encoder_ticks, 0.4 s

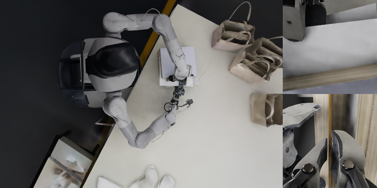R joints -32 -32 -7 -82 73 -33 41, 448 -113 121, 33 95 0, 0 0 -100, 3. L joints 6 -85 5 -71 8 -32 -64, 419 -88 124, -3 -26 -97, -99 12 0, 126. Camera 109 -174 2016, 3 0 -100, 100 -1 3
1682,1683,1964,1117,2883,1670,2510,3,2116,1077,2099,1237,2144,1687,1318,126

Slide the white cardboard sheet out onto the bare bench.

1682,1695,1966,1133,2901,1663,2545,0,2115,1077,2099,1237,2143,1687,1318,126
